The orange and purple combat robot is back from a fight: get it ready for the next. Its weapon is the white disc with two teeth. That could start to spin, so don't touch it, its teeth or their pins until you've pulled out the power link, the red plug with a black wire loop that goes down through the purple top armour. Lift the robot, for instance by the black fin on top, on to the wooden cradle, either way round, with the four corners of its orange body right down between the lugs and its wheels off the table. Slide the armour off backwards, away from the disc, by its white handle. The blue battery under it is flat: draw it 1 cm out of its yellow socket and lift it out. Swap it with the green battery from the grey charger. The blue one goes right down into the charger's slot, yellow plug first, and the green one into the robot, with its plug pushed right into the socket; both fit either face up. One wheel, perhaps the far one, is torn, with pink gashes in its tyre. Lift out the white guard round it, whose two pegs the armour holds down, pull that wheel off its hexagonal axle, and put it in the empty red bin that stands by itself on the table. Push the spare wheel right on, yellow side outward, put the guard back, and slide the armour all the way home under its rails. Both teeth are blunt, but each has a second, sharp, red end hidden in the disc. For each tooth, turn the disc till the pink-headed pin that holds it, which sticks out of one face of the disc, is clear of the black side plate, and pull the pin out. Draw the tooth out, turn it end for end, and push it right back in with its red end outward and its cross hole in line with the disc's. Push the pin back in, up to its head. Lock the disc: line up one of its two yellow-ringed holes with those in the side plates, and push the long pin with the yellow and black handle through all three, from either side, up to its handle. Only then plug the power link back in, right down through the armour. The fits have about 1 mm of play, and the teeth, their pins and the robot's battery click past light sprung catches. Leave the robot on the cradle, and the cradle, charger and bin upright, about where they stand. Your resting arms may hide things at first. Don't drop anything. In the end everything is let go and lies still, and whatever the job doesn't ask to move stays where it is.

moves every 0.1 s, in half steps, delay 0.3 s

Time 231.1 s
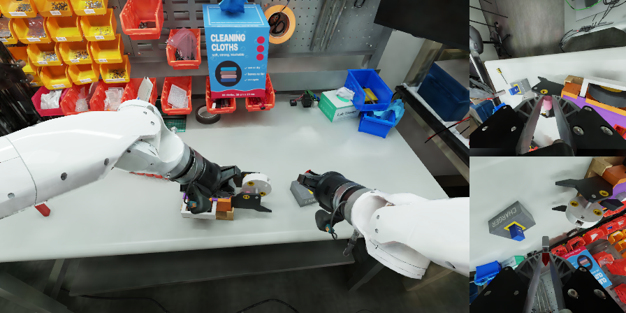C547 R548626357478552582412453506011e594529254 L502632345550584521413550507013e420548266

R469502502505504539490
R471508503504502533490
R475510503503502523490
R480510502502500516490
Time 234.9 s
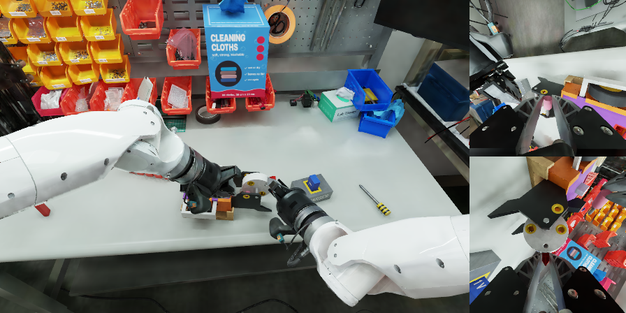C547 R527634358465533587437422504011e604554278 L502632345550584521413550507013e420548266

hold
hold
hold
R498502498500500500516
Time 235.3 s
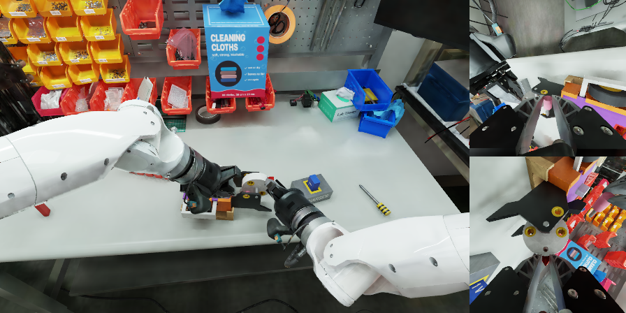C547 R526635358465533588437422504011e603555279 L502632345550584521413550507013e420548266

R498502498500500500516
R498500498500500500513
hold
hold
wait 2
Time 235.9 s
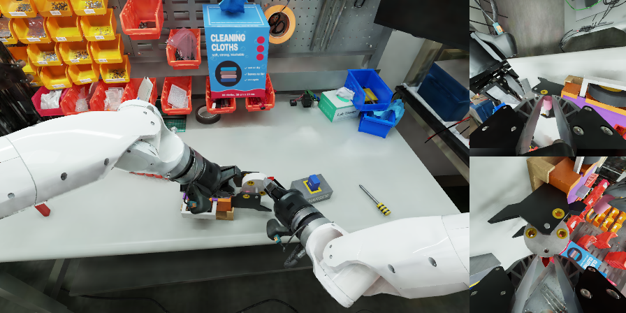C547 R526635358465533587437422504026e604554278 L502632345550584521413550507013e421548266

R513490479498498500500 L519500492
R523482457496494498500 L540500485
R537488462491486495500 L560506473
R541494479487478492500 L566512470
R545494495491484491500 L554512474
R542494501491484491500 L546514484
